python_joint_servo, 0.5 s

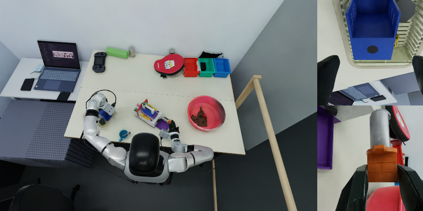R joints -30 -62 75 -52 12 67 -44, 276 -120 95, 94 18 -29, 32 -21 92, 29. L joints -81 72 -75 40 12 -32 -82, 327 328 137, 12 22 -97, -90 44 -1, 73. Camera -127 -45 1083, 47 1 -88, 6 -100 2
right.servo_j([-0.521, -1.091, 1.314, -0.915, 0.210, 1.165, -0.772])
right.gripper.move(0.029)
left.servo_j([-1.407, 1.256, -1.315, 0.693, 0.215, -0.562, -1.437])
left.gripper.move(0.073)

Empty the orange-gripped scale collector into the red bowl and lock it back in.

right.servo_j([-0.804, -1.369, 0.918, -0.640, 0.457, 1.004, -0.313])
right.gripper.move(0.016)
